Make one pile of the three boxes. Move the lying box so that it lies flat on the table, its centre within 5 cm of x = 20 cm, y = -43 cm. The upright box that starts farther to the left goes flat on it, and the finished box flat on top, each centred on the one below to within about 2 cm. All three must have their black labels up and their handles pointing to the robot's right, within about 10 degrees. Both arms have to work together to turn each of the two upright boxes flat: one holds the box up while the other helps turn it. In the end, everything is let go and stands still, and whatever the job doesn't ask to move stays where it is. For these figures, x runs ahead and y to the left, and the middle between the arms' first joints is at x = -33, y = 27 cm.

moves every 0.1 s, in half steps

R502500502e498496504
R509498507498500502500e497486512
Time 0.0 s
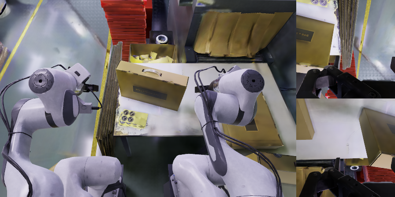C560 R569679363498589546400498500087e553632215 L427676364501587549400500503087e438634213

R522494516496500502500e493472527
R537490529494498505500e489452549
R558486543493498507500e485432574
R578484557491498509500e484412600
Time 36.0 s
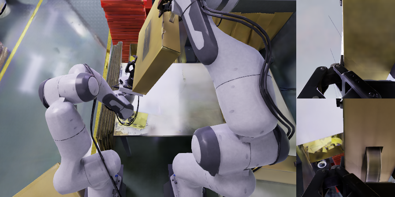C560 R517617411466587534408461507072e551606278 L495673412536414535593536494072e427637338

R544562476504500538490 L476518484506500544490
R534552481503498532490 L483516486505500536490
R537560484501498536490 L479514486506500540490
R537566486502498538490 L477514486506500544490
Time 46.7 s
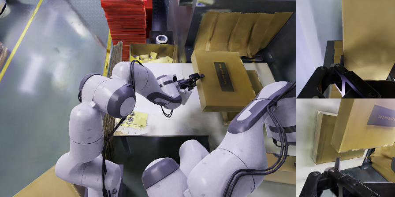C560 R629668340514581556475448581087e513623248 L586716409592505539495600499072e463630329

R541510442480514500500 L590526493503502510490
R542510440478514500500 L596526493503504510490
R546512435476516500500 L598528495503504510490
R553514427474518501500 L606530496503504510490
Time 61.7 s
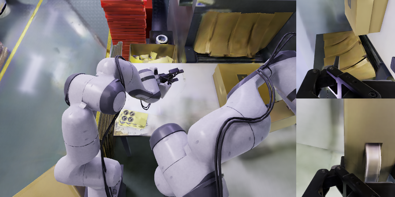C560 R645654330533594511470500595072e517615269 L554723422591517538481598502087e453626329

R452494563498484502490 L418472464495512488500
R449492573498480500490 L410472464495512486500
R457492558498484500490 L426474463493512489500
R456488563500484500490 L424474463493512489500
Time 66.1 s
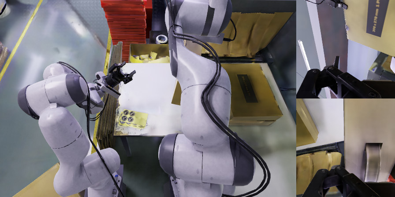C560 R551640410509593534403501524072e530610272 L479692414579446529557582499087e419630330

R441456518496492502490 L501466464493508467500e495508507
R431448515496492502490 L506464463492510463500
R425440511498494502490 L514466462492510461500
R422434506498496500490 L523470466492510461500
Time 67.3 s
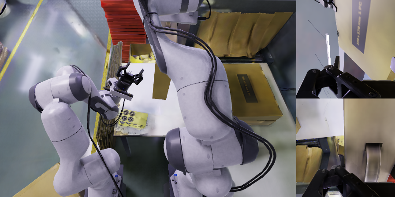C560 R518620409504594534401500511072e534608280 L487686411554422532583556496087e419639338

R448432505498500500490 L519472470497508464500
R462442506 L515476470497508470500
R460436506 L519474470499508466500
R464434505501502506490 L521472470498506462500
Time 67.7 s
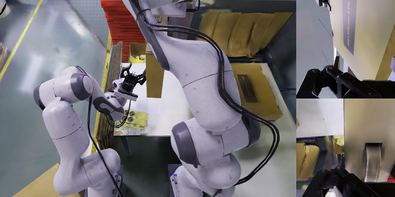C560 R509615408506594534400503509072e538608286 L490685410546418533588547495087e420642340

R471438507501502508490e597512613 L519472472499506464500
R476440506501502512490 L528472473500506460500
R481450510499502514490 L530470473500506456500
R491468511497502514490 L520472476500504462500
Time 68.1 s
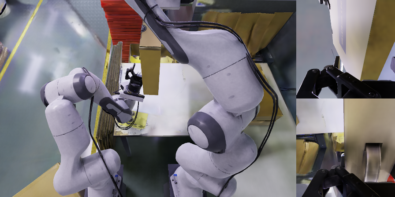C560 R503608408506594535400504508072e548609299 L495682408532412534595532493087e422647344

R495482511497502510490 L518474478502504462500
R505488510499504508490 L514474479503504464500
R511488507500506504490 L512474481503504464500
R510486503502506502490 L506478481503504470500
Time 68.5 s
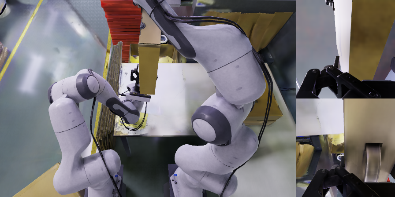C560 R502607409502594533400500506072e550611304 L499681407522409535598520493087e424652347

R508486501502506500490 L504478482503504474500
R506488501 L500478482503504474500
R502494502 L500476482503502474500
L502476482503502474500
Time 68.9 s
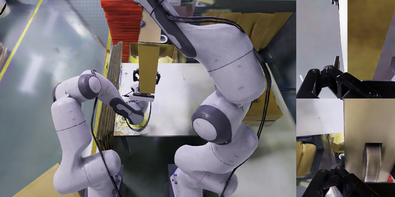C560 R502605409503594534400500509072e550611305 L501680407513408536599511493087e425656350

L504476480504504476500
L502478480504504476500
L496478482504504480500
L490480483504502483500
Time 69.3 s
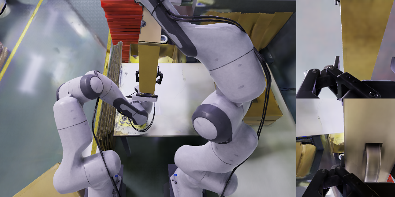C560 R503606409503594534400500509072e550611305 L504679406507407537600505493087e427659351

L488480483505502487500
L486480483505502489500
L488480483505504489500
L490484485505504491500
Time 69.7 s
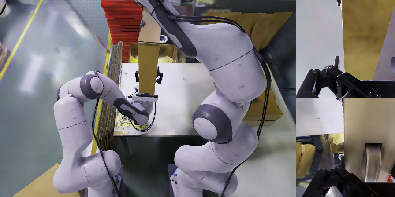C560 R502606409503594534400500509072e550611305 L503678406504407536600502493087e427659351

L495488486503504494500
L497494490
L499498492
L499502494
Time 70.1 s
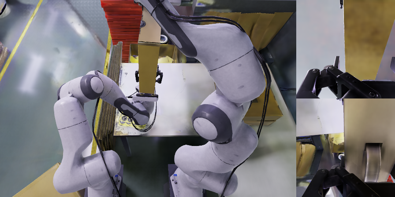C560 R502606409503594534400500509072e550611305 L502677405502406535600500493087e427659351

L499502494
L500502496
hold
hold
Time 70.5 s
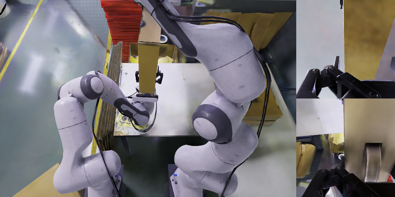C560 R502606409503594534400500509072e550611305 L502677404502406535600500492087e427659351

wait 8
L501500506
L503502510502500498500
L505492514
L506480518
L506468522
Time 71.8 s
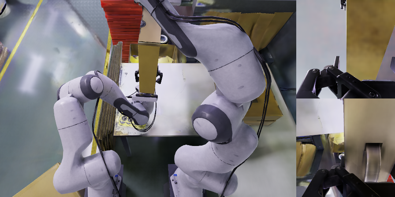C560 R503606409503594534400500509072e550611305 L502676405502406534600499491087e427659351

L506456525
L509448529
L511446533
L513450533496498504500
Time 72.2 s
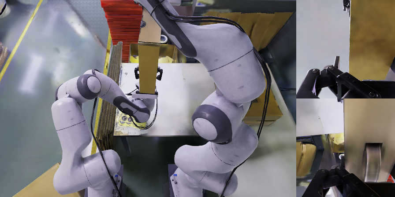C560 R503606409503594534400500509072e550611305 L501671406499405532600497492087e425657350

L515456529497498506500
L514468525497500506500
L514478521495500507500
L514484519495500507460
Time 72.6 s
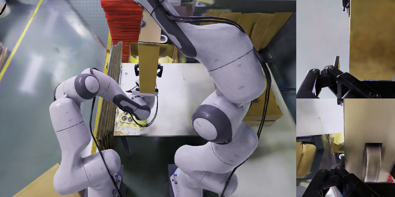C560 R503606409503594534400500509072e550611305 L501667408500405532600497492086e425655349

L514488517494500505460
L511488515494500505460
R504502500 L505488514496498502460
R506502499 L505488514496498502460
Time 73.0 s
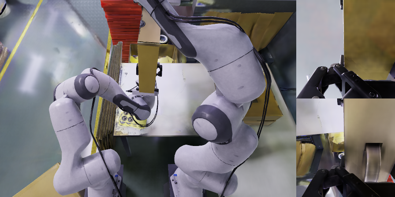C560 R502605409503594534400500509072e550611305 L502667408501405533600498491072e425655349

R504502500 L505488514496498502460
R510508497498500504490 L501492512497498506460
R514512497499500508490 L497498506499498510490
R515522487495498511490 L486510503502498522490
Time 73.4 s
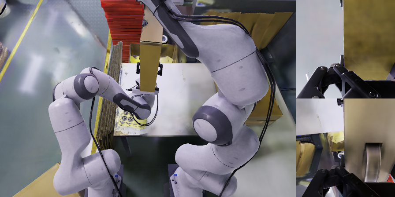C560 R504605410500594535400497509072e550610302 L503667410504406534600501492072e425653348

R519528492498500516490 L484510500502498520490
R526538496500500522490e394486380 L476520498503498526490
R544550500503502534490e387492368 L473526495503500536490
R562560498506504544490e403498369 L471528489507502548490
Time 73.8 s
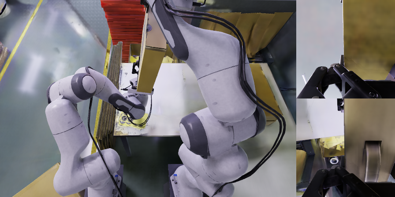C560 R507610409487594531401485506072e543608290 L498671412514408536599513494072e422649345

R560546496507506535490e429500394 L483516486508504539490
R566550496508506541490 L482514484508504543490
R566556496508504543490 L480514482506502546490
R550550497507504533490 L484512479508502537490
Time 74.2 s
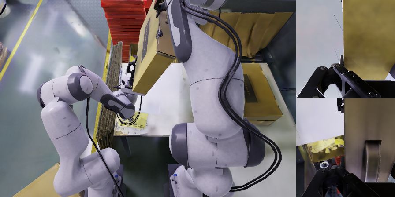C560 R516616409468589533407465506072e537608279 L495674413533413536594533494072e420642340

R548558497506504538490 L480512478506502542490
R550564497506504540490 L476514478506502544490
R540556498505504534490 L480510480508502537490
R542564500504502538490 L480508480508502541490
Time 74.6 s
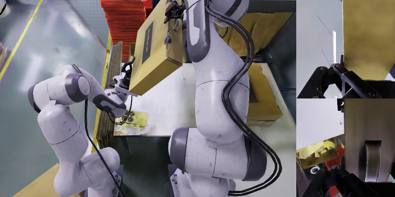C560 R523624408452581533415448505072e536608274 L492677413548420536587550495072e419634334

R544570500504502540490 L480508480508502543490
R538560498503502534490 L484506479508504537490
R538568498504502538490 L484504479506504542490
R540574498504502542490 L482504478506504544490
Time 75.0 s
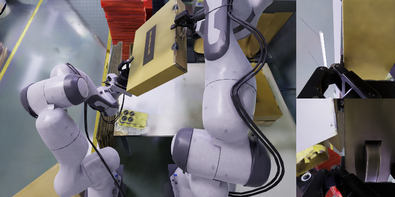C560 R529631408440572534424435504072e537607273 L489678413560428536577563496072e420629329

R532566501503502536490 L484502479506504538490
R532572501502502538490 L484502479506504542490
R531578505502502542490 L484500479506504544490
R525570506501500536490 L486500481506504540490
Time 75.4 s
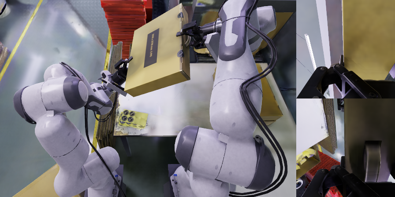C560 R534640407428560535437422503072e539607272 L487679412572441536564576497072e422622322

R527578507500500540490 L488498481506504544490
R527582507500498542490 L490498479506504546490
R521572506500498538490 L492498479506504540490
R521580506500496540490 L494496478506504544490
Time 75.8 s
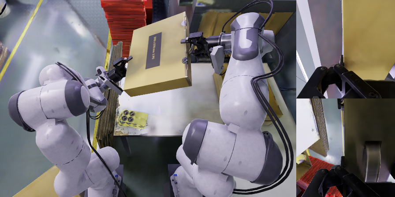C560 R540651408417543536455411502072e545606276 L485679412583457536547588498072e427616312

R519584506500496544490 L496496478504504546490
R515574507500496538490 L496496480504506540490
R513582507500496542490 L498496480504506544490
R513586509500496544490 L500494482504506546490
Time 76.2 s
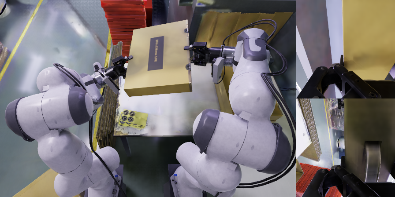C560 R544662407410526535472404502072e553606283 L485679412589473537529596498072e432611304

R509576507500496540490 L500496482504506542490
R507578507500496540490 L504496482504506542490
R507580509500496540490 L506496481504506542490
R505568508501498536490 L510496483503506536490
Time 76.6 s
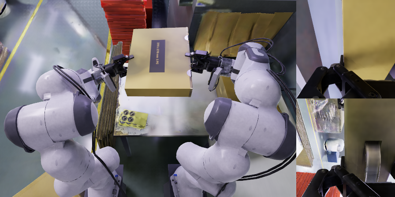C560 R545671408407512534488401501072e561607290 L485679411592487537514599499072e436608296

R505558508501498530490 L512496483503508532490
R503538508500498520516 L511496485502508522490
R501522508499500512516 L509498487501508514490
R501510508499500506516 L507498487501508508490
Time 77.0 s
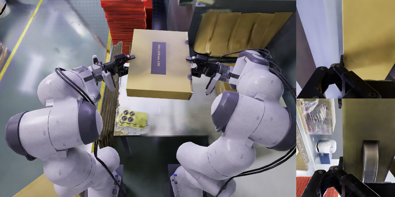C560 R546678407406501534499400500077e567609296 L485679410592498538502600500072e440607291

R499504508499500506510 L507496489500510504490
R503504508497498506500 L511494489500510502490
R507504507497498506500 L509494489500510500490
R523504506497498506500 L509496491500510500490
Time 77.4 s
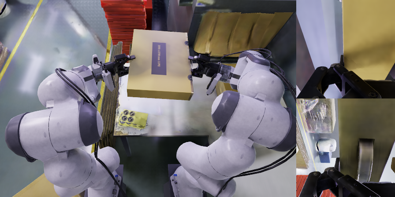C560 R548678408406501535498400499087e568609296 L485678409593500537500600500072e440607290

R537504504497496506500 L505496493502508500490
R548504501497496506500
R552502497495494509500
R546504496495494509500 L499500506
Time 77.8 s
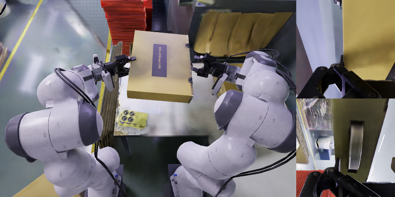C560 R557676407407501537497400497087e570610296 L486679408594502534498600500072e440607290

R528512495493492509500 L501494510
R516518494493490509500 L503492510501498494490
R505518493491490509500 L505490510
R503518494491490507500 L503490510
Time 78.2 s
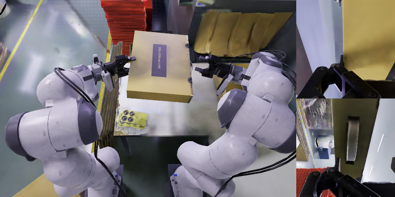C560 R562676406407501537498400497087e572610297 L486679408594502534498600499072e440607291

R503518494493490507500 L503490508
R503516494493490507500 L503492506
R505516493493490507500 L502494502
R501516494491492509500
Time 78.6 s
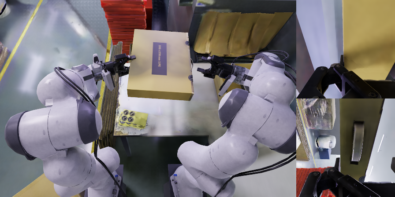C560 R565676405407501537497400497087e573610297 L486678409594500534500600500072e439607291

R498518496491492509500
R492518499491492509500
R488518499491490507500
R486516499493490507500
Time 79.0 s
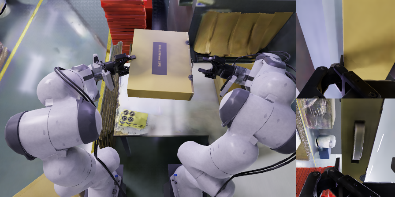C560 R566676405407501537498400497087e574611297 L486678409594499534501600500072e439607291

R484516500493490507500
R486516503493492507500
R488512505494494505500
R490506505496496502500
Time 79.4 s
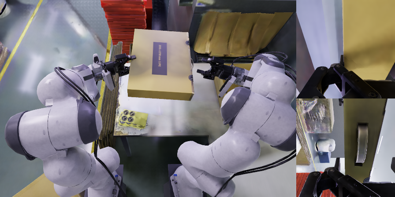C560 R564679405406499534501400500087e576612299 L486678409594499534501600500072e440607291

R494500503
R498496500
R500496498
R500496498
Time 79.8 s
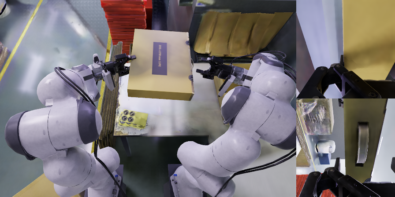C560 R564679406406499533501400501087e576612300 L486678409594499534501600500072e440607291

hold
R500498496
R500498496
R500498496
R500498496
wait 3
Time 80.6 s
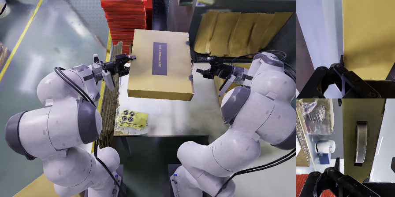C560 R564678406406499533501400500087e576612300 L486678409594499534501600500072e440607291

R500502496
R500504496
R498504498
hold
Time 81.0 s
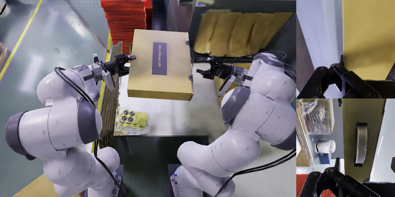C560 R564678405406499533501400501087e576612299 L486678409594499534501600500072e439607291

hold
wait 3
R509498493500502496500
R519494486499504492500
R539488468498506482500
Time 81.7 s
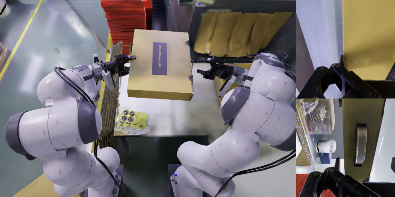C560 R565678404406501534499400501087e575611298 L486678409594499534501600500072e440607291

R558482452497508472500
R552482455497508474500
R555478450497510470500 L508502499
R557480448495510468500 L516504498
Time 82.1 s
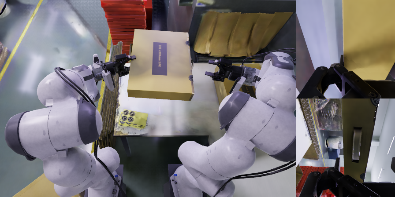C560 R573675397408513536486401501087e570609292 L486678409594499534501600500072e440607291

R563482442495510466500 L522506500
R548486457496508474500 L520506500
R550486457496510474500 L536510501500498504490
R554486455495510472500 L553516503
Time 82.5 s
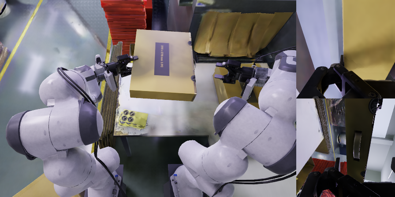C560 R581672390412527540472404504087e564607285 L490678408594498534501600501072e440607291

R563486446495510466500 L569520503499496506490
R550488459497508474500 L556518501499498506490
R552484459497508474500 L566520500499498506490
R556486458497508472500 L574520501499498506490
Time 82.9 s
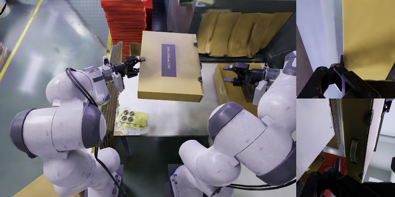C560 R588669383417537542461408506087e559606281 L498680408594500535500600500072e442607290

R566486451495510468500 L587524504499496506490
R557486462496508474500 L575520503501498506490
R558482460497508472500 L578522500501498506490
R562480460497506470500 L581522502
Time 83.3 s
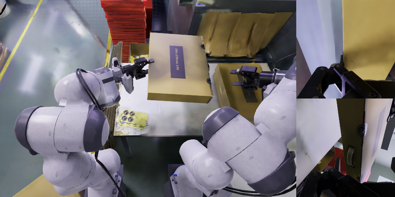C560 R597667375426550545448415510087e553606276 L510683407593501536499600500072e445607290

R572480455497508466500 L591526505501498506490
R561482464497506472500 L577522507
R563484464497506472500 L581524508
R565488462497504470500 L586524512500500504490
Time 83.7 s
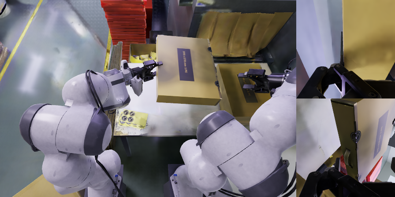C560 R605664368436561547438423514087e549606273 L521686406593503537497600500072e446607290

R570490457497504466500 L596524517
R559490466499502472500 L582518520
R559494466499502470500 L588518520500500504490
R559498466497502468500 L592520521
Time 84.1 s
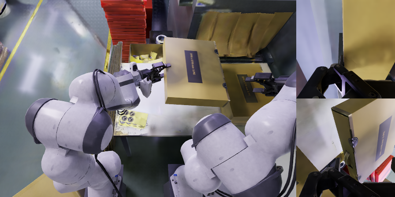C560 R611663362445568547430431517087e546606272 L531688405593504537495600500072e447608293

R565502462497504464500 L603522522500498504490
R553500469497502472500 L588518520
R553502467497502470500 L592518519
R555506463497502468500 L594520521500500504490
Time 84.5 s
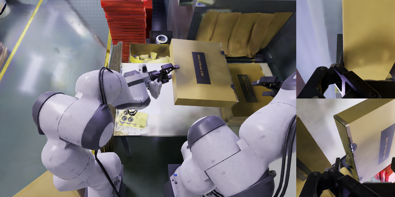C560 R619663356458578547420444522087e541607270 L544691405592506539494600500072e448609298

R560510458495504464500 L605522522
R549510465497502472500e481504488 L590518519
R547510465495502472500e479506486 L596520519
R551510463495502470500 L598522519502500504490
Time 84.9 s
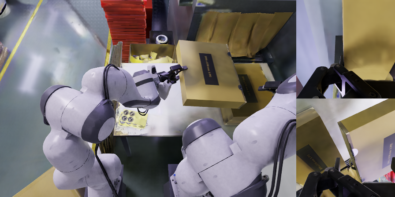C560 R627663349471584546414456526087e538608268 L555693405592507539493600499072e449611304

R556512460495502466500 L608524520
R543510470497500472500 L594520519
R545510466497500470500 L600522516
R548510461495502468500 L602522518
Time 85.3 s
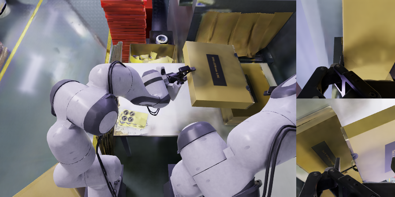C560 R633663344484588545410469529087e534609267 L566696405591507540493600499072e451615311

R556512454495504464500 L610526519e539548573
R545510464495502472500 L596522517500500504490e536542561
R543510464495500472500 L600526516
R545510466493500473500 L602528516
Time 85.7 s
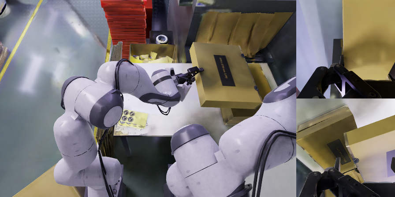C560 R639664338497590544407481532087e529610265 L578697405591507541493600499072e455619318

R550510461493502469500 L610530517503502506490
R541510470494500475500 L594528517502502504490
R534508475494500478500 L598532517502502504490
R530508479494500482500 L602534518503502506490
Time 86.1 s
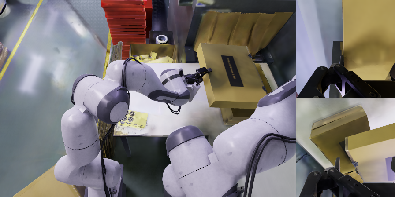C560 R644664334508590542407492535087e526611265 L590699405591507541493600498072e460624323

R530508481494500482500 L610536517503502506490
R527508485494498484500 L596532515503502506490
R519508492495498488500 L600534512505502506490
R514506497495496492500 L604538512505502506490
